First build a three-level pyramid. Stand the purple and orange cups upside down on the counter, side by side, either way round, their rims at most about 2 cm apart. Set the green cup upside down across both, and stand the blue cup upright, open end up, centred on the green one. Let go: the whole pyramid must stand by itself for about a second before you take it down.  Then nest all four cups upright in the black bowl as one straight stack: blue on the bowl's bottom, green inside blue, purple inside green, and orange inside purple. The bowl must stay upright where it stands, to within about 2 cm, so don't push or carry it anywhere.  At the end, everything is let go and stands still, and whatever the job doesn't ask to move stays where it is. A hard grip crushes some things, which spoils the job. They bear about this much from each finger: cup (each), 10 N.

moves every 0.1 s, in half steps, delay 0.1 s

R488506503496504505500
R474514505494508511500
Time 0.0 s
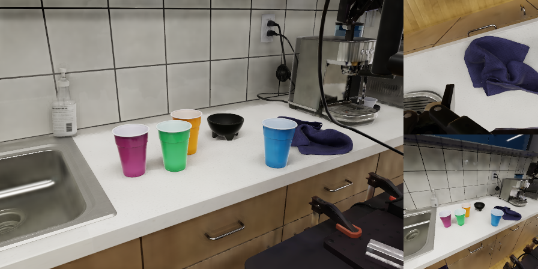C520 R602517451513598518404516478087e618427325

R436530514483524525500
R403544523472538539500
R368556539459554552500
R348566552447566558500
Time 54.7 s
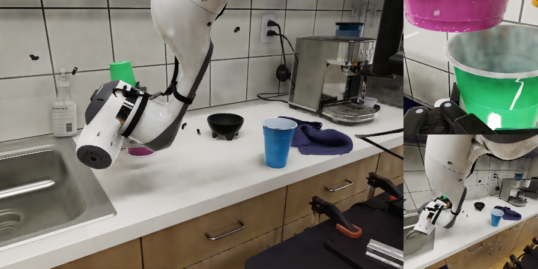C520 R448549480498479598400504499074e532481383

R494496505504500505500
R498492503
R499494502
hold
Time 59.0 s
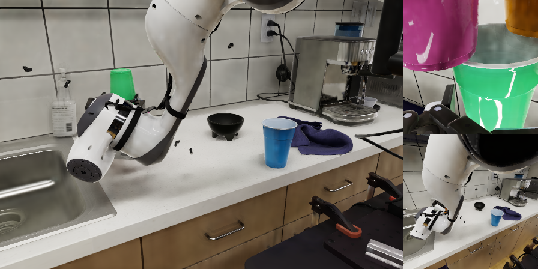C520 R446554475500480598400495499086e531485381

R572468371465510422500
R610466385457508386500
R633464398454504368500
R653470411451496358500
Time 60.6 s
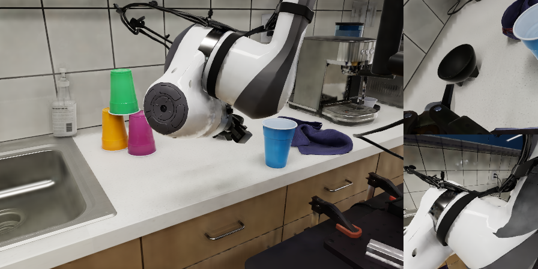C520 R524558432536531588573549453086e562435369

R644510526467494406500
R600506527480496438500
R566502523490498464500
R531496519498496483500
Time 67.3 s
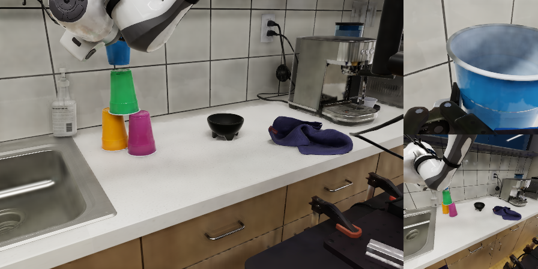C520 R447517480499524597600500501075e550450383

R503498502
R503498502
R504498501
R504498501
R504498501
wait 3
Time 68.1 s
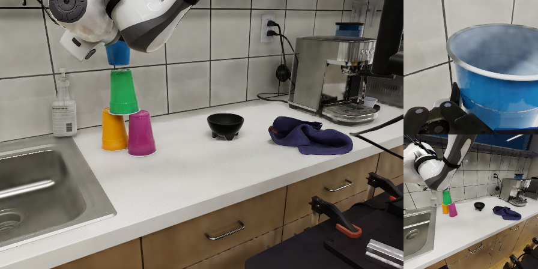C520 R447517481499524597600500501075e550450383

hold
R503502500
R503508500502500497500
R503512500
R503518500504500495500
R501520498
R501520498
R500516497
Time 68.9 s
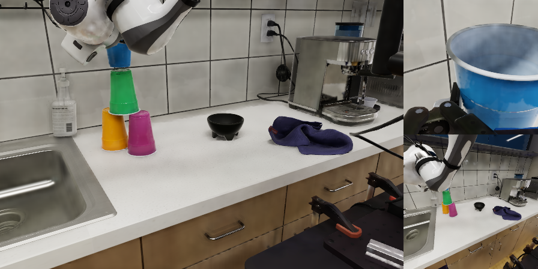C520 R447519481499524597600499501075e550451384

R500512497
R500510497
R500508500
R500508500
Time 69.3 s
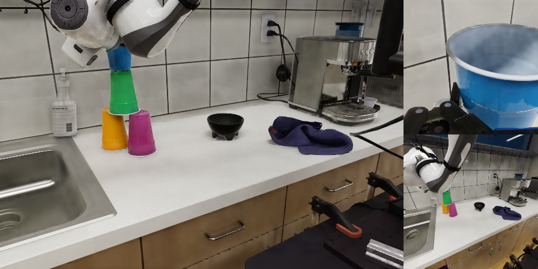C520 R447520481499525597600498501075e549451384

R500508500
R498506499504500501512
R498504499504500501512
R498504499504500501510
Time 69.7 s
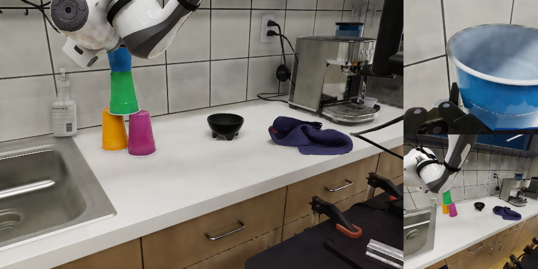C520 R447521481499525597600498501081e549451384

R498504499
R498504499
hold
hold
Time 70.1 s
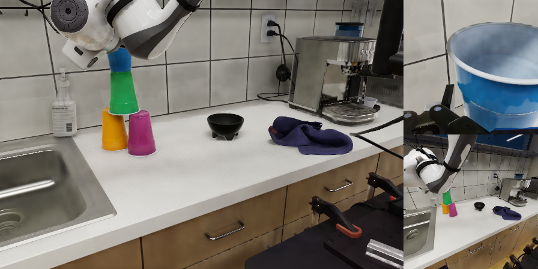C520 R447522481499525597600497501087e549452384

hold
R502496501
R503496500
hold
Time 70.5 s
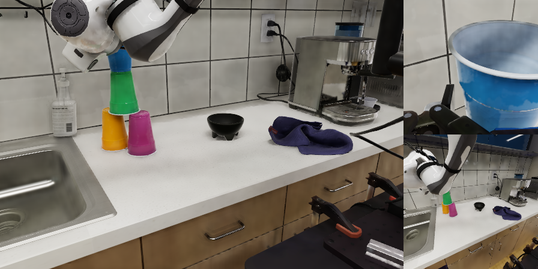C520 R447522481499523597600498502087e548452384

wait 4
R501500496
R501500488
R501502473
R503504457
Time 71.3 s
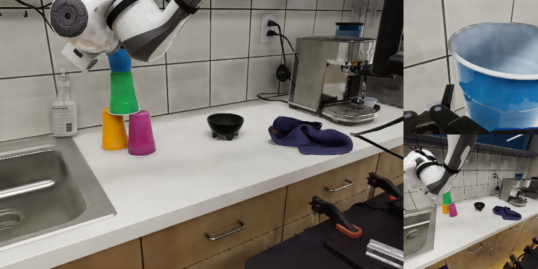C520 R447521480499523597600498501087e548452383

R505500438
R508494425
R511476425499500502500
R515460428500500503500
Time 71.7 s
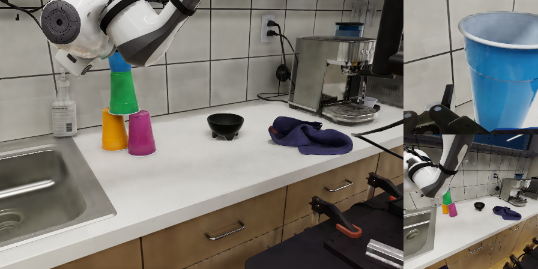C520 R445522473499521598600498502087e548451381

R520454445
R525456458
R525468474496502502500
R525480481493504502500
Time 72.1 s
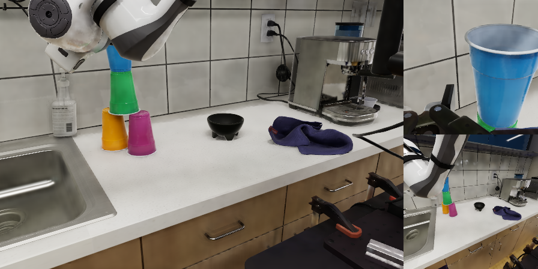C520 R444516465497518598600499503087e549448377

R523492487494504501500
R520498488493504499500
R519500489493502499500
R517500488493502499500
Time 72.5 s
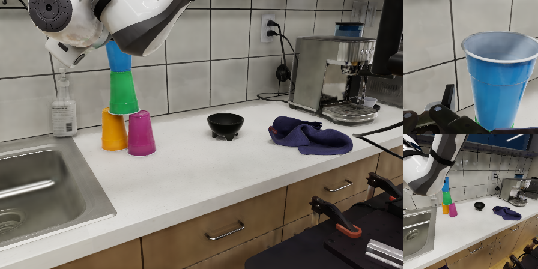C520 R445514465498518598600500502087e550447376

R516500489493502499500
R516500489494502501500
R513498490
R509498495
R507500498
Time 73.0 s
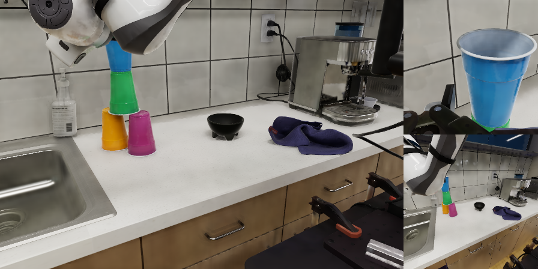C520 R447514463498520598600500502087e551446376

hold
R500504503
R499504504
R496502505
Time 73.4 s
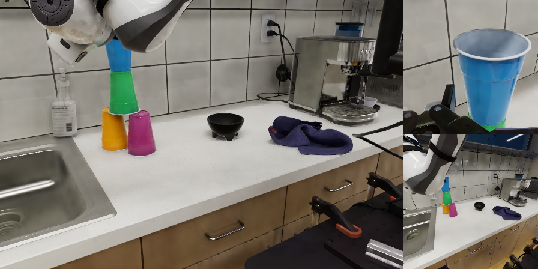C520 R448514463499520598600500501087e552445376

R495502504
R494502501
R494500501
R494500501
R496500502
R496500502
R495506514
R495512526
R494520546
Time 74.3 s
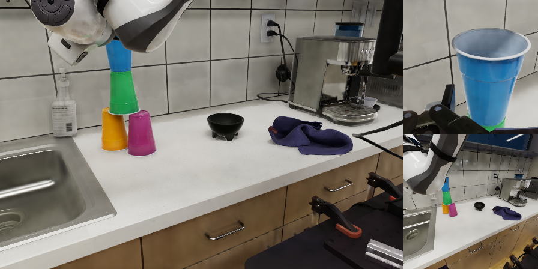C520 R448514463499521598600500501087e552445376

R491526564
R487528576
R482526582
R479522572
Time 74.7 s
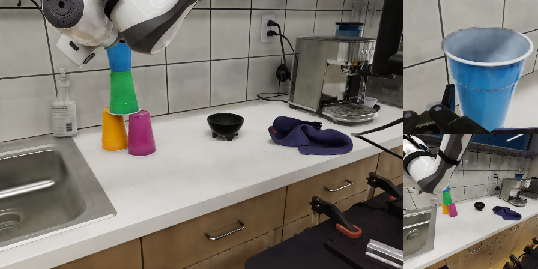C520 R450517471500522598600500500087e552446379

R478516561
R477510543
R475506529
R476504517504496498494
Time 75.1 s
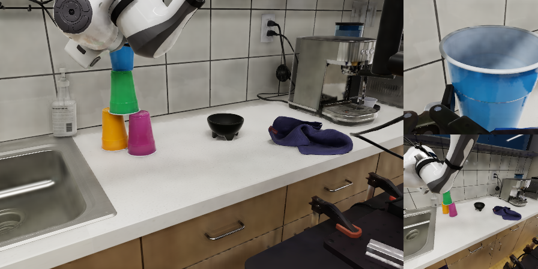C520 R450520479500522597600501500087e551449382

R477502513504496498494
R480502512504496498495
R481502511
R481466511
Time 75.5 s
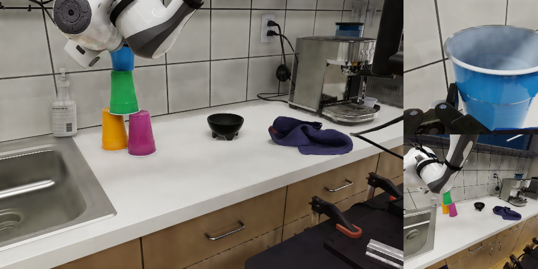C520 R449520480500522597600501500080e550450383

R481432511
R511416519505502496500
R546414523506506495500
R604432535511514493500
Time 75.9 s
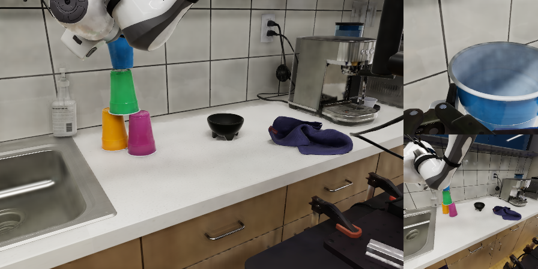C520 R448512482500520598600501500080e551449383

R651452544515520491500
R682494546516524489500
R693524542516526492500
R682562533514528495500
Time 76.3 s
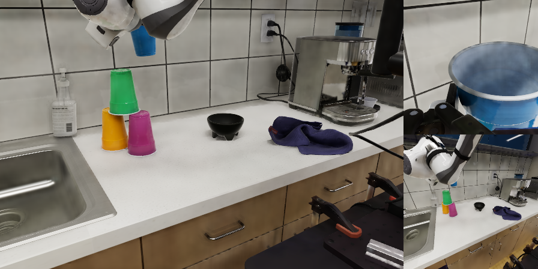C520 R466507490510515598599498490080e556444383

R667588526511528499500
R648608521507528501500
R634620520503528502500
R627628526498530506500
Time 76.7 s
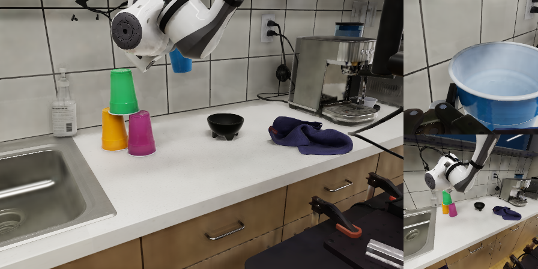C520 R490521496524512596597497476080e558443385

R625632529495532506500
R628630534494534508500
R631626536494534508500
R621614536494528508500
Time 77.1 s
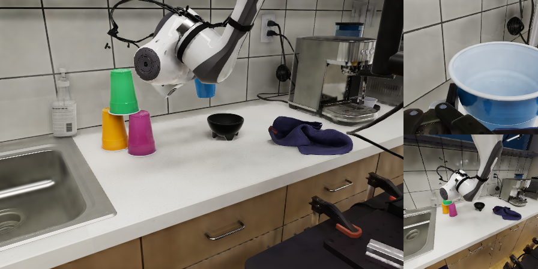C520 R509542501538517591593498462080e556449391

R610604535495524506500
R568594523498516506500
R534590511499510504500
R508576503501504506500
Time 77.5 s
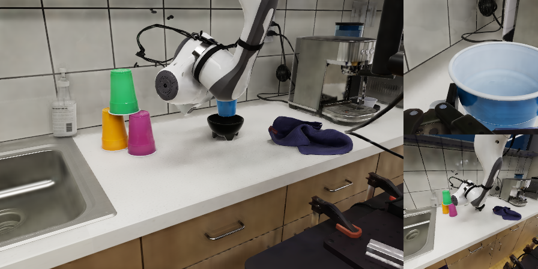C520 R525558506547520586588498452080e555455398

R494566501
R492542504
R491520505
R491506505
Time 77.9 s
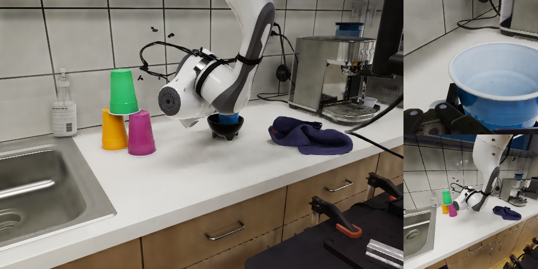C520 R526567506548522585587499452080e553460400

R491498505
R493498502
R493500502
R496502502
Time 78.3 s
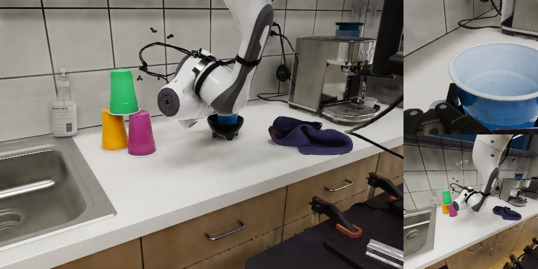C520 R526567506547522585587500451080e552461401

hold
hold
hold
hold
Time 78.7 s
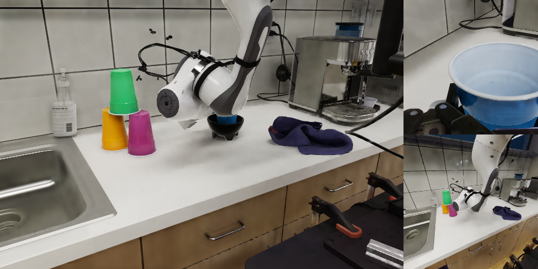C520 R525568507547521586588500452080e552461400

hold
hold
hold
R498504493502502501500
R496508489503502502500
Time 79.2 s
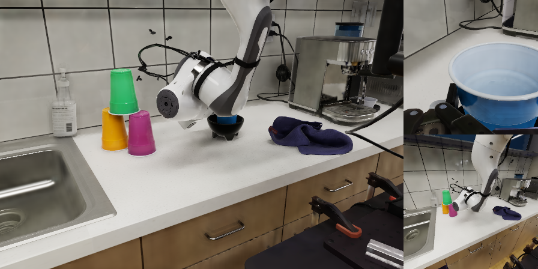C520 R525568507547521586587501451080e552462400

R494512488505500504500
R493514489
R498514493
R500510497
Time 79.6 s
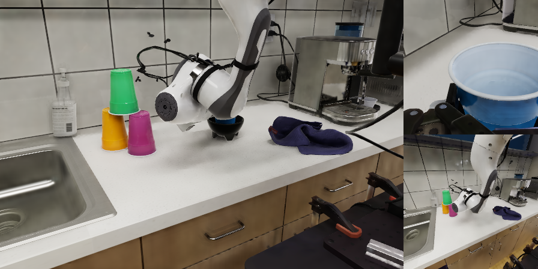C520 R524570505547521586587503451080e551463400

R502506501
R502504501
R502502501
R500504500
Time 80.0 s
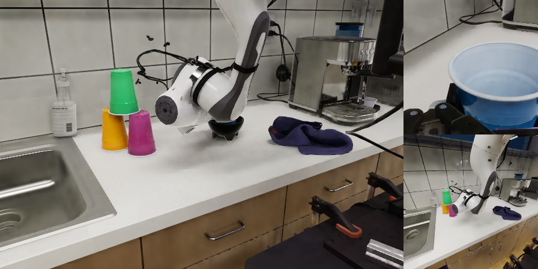C520 R524572505547521586587503451080e550464400

hold
R500502500
R500500500503500500506
R500500500503500500506
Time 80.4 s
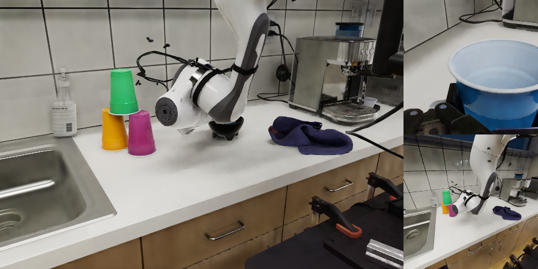C520 R524572505547521586587503451081e550464400

R500498500503500500505
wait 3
R492502484
R482506468
R462512432
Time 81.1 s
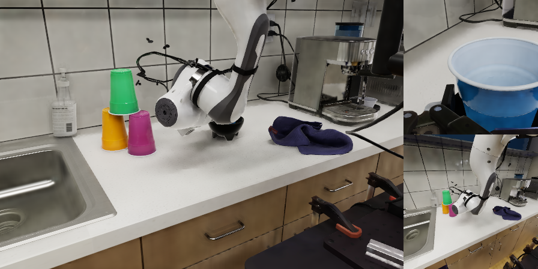C520 R524573504547521586587504451087e549465400

R447518403501498498500
R421494380498478499500
R406468371498460499500
R398434367497442498500
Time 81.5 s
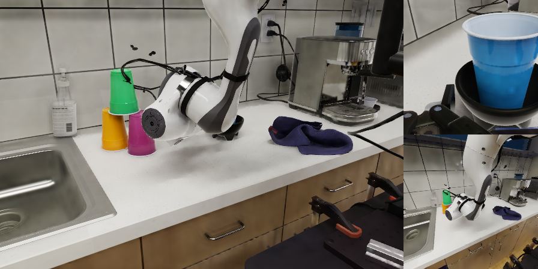C520 R513576492542522588590504457087e546464395

R396406366496432499500
R395392368497430498500
R396390370500430497500
R383396386509438495500
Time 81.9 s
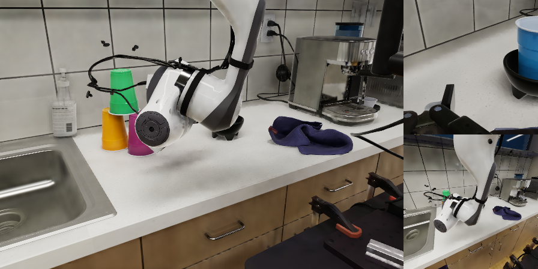C520 R492567474513520597599503487087e546455385

R369406401516448495500
R353422431524460496500
R342432458530472498500
R351448490528482497500
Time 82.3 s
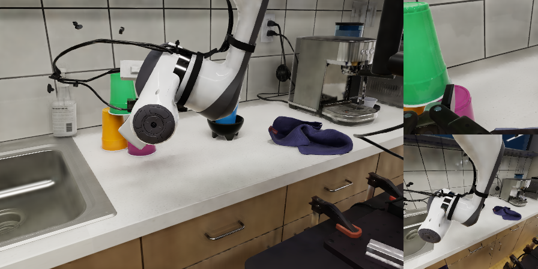C520 R472553460488512598599503512087e548449377

R361468513524488498500
R399488523518494496500
R434500527512498497500
R462502519508500496500
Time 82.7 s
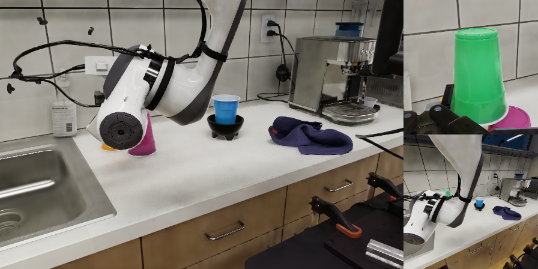C520 R454548459482503598598503518087e542455376

R477498513506498495500
R487494507505498494500
R492490507505498494500
R494490505504498495500
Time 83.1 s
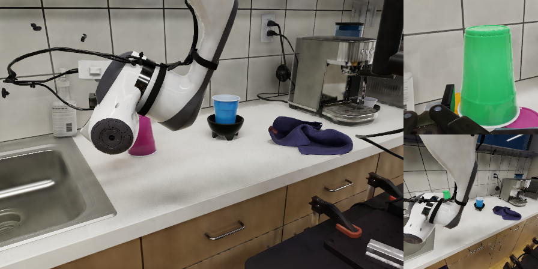C520 R451549461482502598598502518087e540459377

R495490504504498495500
R498492503
R498496503
hold
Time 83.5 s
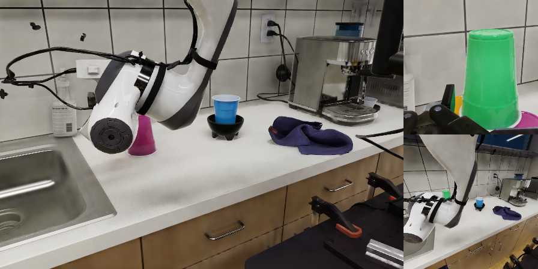C520 R450548461482500598598500518087e540459377

hold
hold
hold
hold
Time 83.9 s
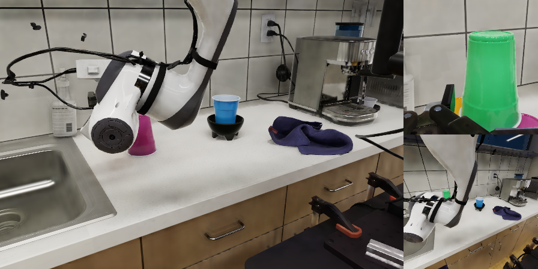C520 R450548462482500598598500518087e540459377

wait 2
R497504510
R497508523
R493510545
R489514563
R485516572
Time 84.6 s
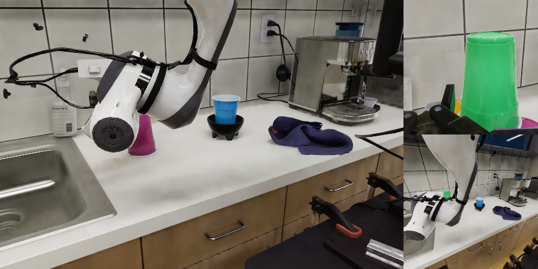C520 R450548465482499598598500518087e540460379

R481516576
R481514566
R480512555
R480510535
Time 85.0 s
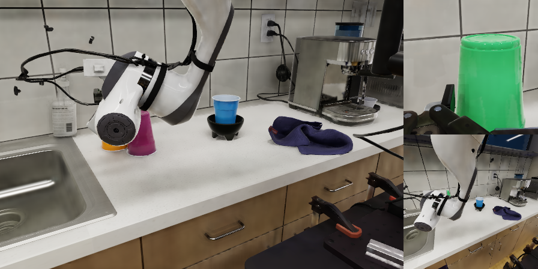C520 R449549476483499599599500517087e540464383

R481508521
R484508511498496499486
R486508505498496499486
R490510503497496500489
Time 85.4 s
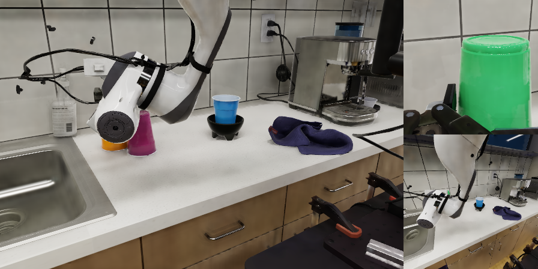C520 R448549479483499599599500517079e539466385

R492510504
R492516504
R492522504
R493526502
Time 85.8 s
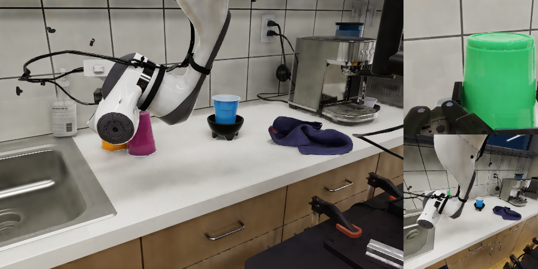C520 R448550479483499599599500517072e539467385

R493528502
R493526502
R492520504
R492514504
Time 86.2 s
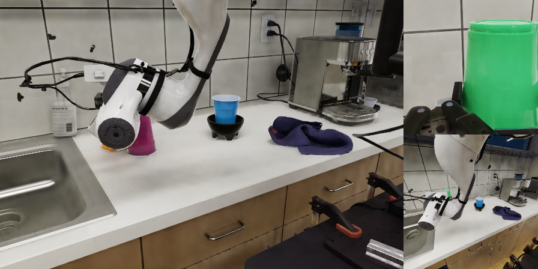C520 R448553479483499598598499517073e538468385

R493514502
R494514501
R494512501
R496512499
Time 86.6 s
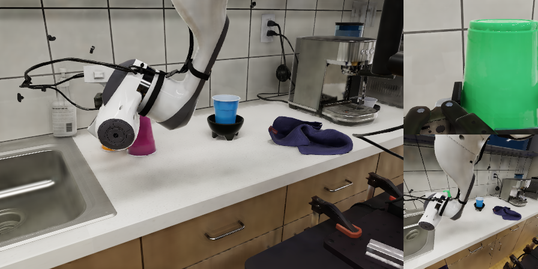C520 R447553480483499598598499517073e538469385

R497512498
R496512495
R496510495
R498510496
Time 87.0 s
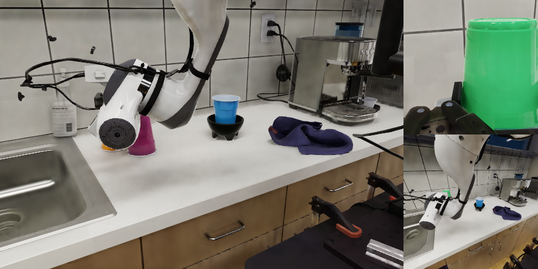C520 R447553480482499598598500518073e538469385

R498510496
R500510497
R500508497
R500508497
R500508497
R500508497
R500508497
R500508497
R500508497
R500508497
R500508497
R500490497
R500472497
R504448498499502502500
R511424499501504506500
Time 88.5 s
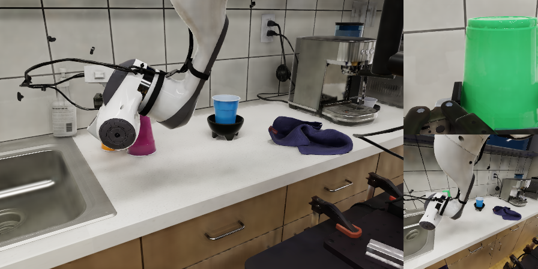C520 R446553480481500598598501519073e538469385

R553396511502512542500
R595376521504520579500
R636370530508524607500
R659374530511524620500
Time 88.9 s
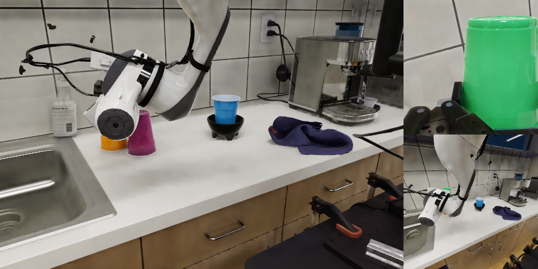C520 R451544483486495599594532515073e540464385

R669384527514522628500
R670392526516520632500
R668402522518518636500
R662410520521516638500
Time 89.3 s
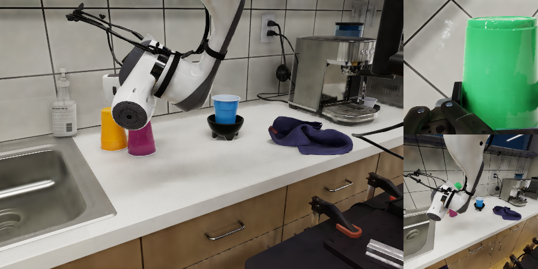C520 R468535489500486599561578511073e544459385

R659422517524516638500
R655434516526518639500
R650450516529520639500
R646462517531524639500
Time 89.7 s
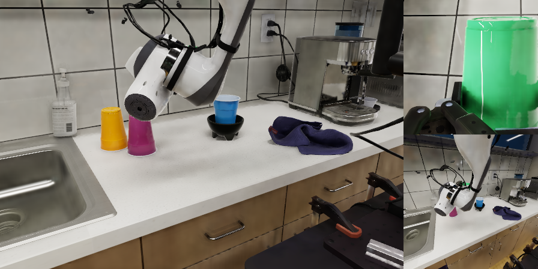C520 R488530495518483597494598518073e548455388

R643480518535526634500
R639494520538530634500
R633510525543534627500
R626524527545540624500
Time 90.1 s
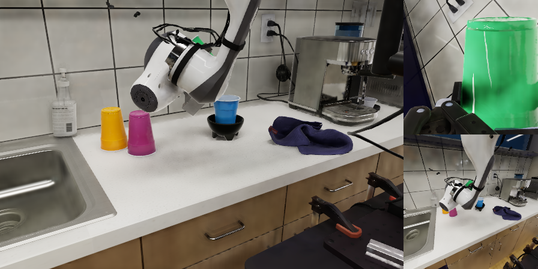C520 R506533500538489592434567535073e551455392

R606532524544540606500
R588538520542538589500
R560528511532532560500
R542516502522528537500
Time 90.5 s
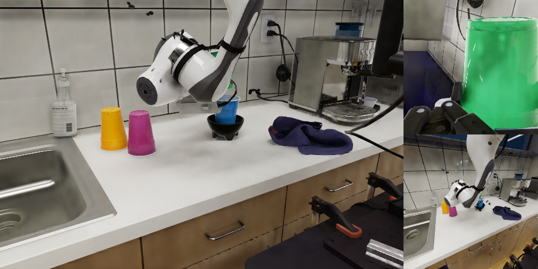C520 R521542505556499583417509556073e552458398

R526496495512522517500
R520482490507518508500
R517472488504514501500
R520470488501512498500
